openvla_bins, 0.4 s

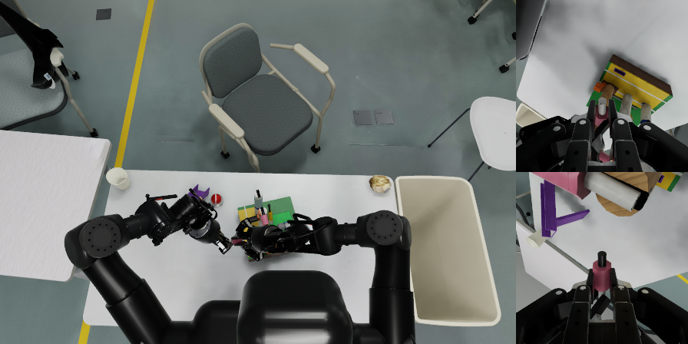R -66 214 1129, -64 18 75, 36 93 9, 20. L -96 220 1112, 37 45 81, -57 -59 58, 17. Camera 1372, 0 -41 -91

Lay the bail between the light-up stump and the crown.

128 128 128 128 128 128 0 121 120 112 128 128 128 49
